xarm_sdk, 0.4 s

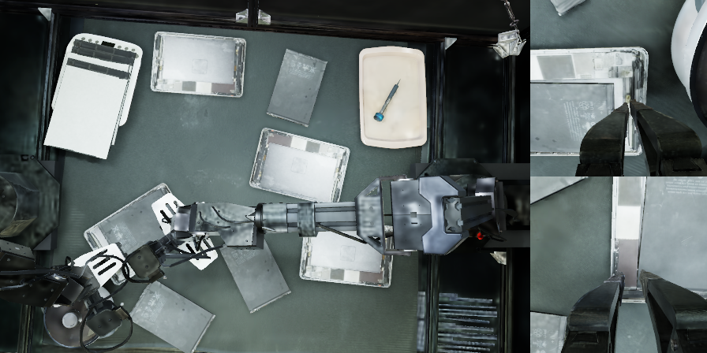R -64 126 38, -20 35 -92, 80 60 5, 13. L -120 273 23, -2 -4 -100, -55 83 -2, 0. Camera 6 -12 840, 7 -6 -100, 0 -100 6
right.set_servo_cartesian([-63.7, 125.6, 38.0, 177.0, -23.5, 127.9])
right.set_gripper_position(183)
left.set_servo_cartesian([-119.6, 273.0, 23.5, -178.9, -2.1, -146.5])
left.set_gripper_position(0)

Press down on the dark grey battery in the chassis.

right.set_servo_cartesian([-35.6, 138.3, 39.0, 178.1, -22.8, 125.8])
right.set_gripper_position(57)
left.set_servo_cartesian([-120.5, 273.2, 15.4, -179.8, -0.2, -146.7])
